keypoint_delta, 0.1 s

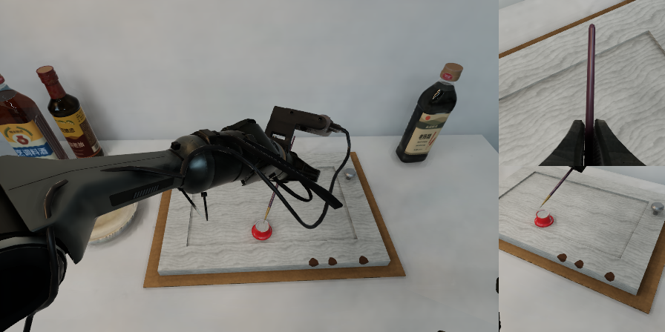R 236 341 111, -46 45 77, 86 0 51, 99. L 59 417 403, 28 75 60, 90 0 -43, 4. Camera 540, -1 72 70, 100 2 0

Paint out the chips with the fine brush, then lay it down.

R500500500496500498504500502 L495504507496500503504500499
